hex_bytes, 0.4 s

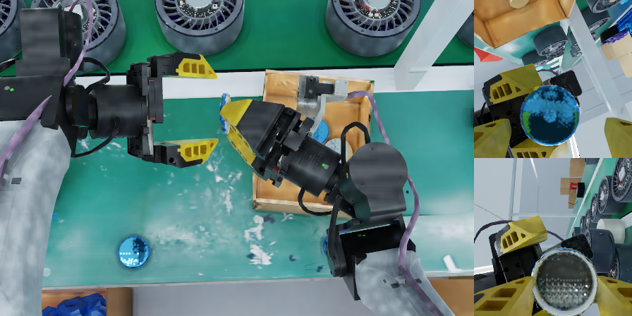R -6 592 231, -86 -3 52, 0 100 5, 45. L -35 580 240, 89 41 19, -1 -41 91, 69. Camera 816, 0 96 30, 100 0 0

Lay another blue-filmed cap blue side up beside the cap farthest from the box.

8007FC7F9800800800A957FD8058527FE7FF80B40F
